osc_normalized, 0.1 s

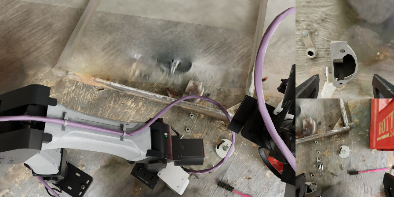R 275 -172 319, 48 2 -88, -1 -100 -2, 90. L 139 -1 75, -1 0 -100, -100 7 1, 61. Camera 23 -50 796, 36 21 -91, 49 -87 0

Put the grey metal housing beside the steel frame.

[0.000, 0.000, 0.000, 0.000, 0.000, 0.000, -1.00, 0.003, -0.003, -0.058, -0.006, -0.003, 0.000, -0.33]
